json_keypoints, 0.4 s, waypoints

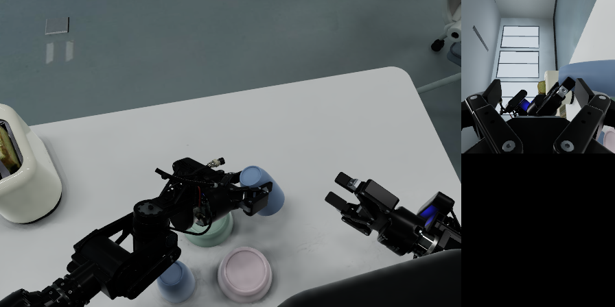R 352 -187 210, 76 65 0, 1 0 -100, 87. L 425 -67 130, 38 -79 -49, -72 -58 38, 66. Camera 87 60 914, 46 -10 -88, -21 -98 0
{"right": {"points": [260.4, -264.0, 209.7, 351.8, -186.5, 263.3, 352.4, -186.8, 156.7]}, "left": {"points": [379.8, 27.4, 188.9, 394.3, -91.9, 146.6, 456.0, -42.2, 114.2]}}

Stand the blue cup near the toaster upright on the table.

{"right": {"points": [260.1, -259.8, 209.9, 351.7, -182.4, 263.3, 352.1, -182.8, 156.5]}, "left": {"points": [360.4, 71.8, 189.1, 408.2, -39.8, 176.5, 426.6, -19.1, 141.5]}}
